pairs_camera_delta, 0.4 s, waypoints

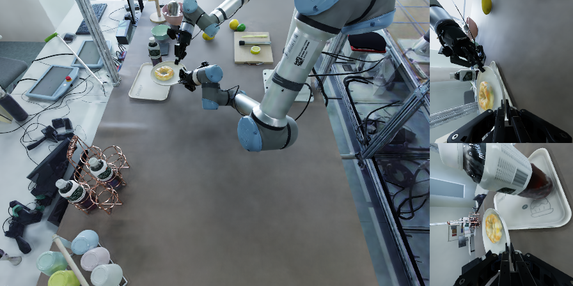R -215 -454 1423, -30 95 5, 23 2 97, 7. L -182 -330 1342, -59 -9 80, 44 79 42, 7. Camera 1014, -1 -57 -82

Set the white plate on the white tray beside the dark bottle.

R: position x=-1 y=+0 z=+0 rotation rx=-0.1 ry=+0.0 rz=+0.3 grip=+28 | L: position x=-1 y=-1 z=+0 rotation rx=+0.7 ry=+0.1 rz=+0.2 grip=-7
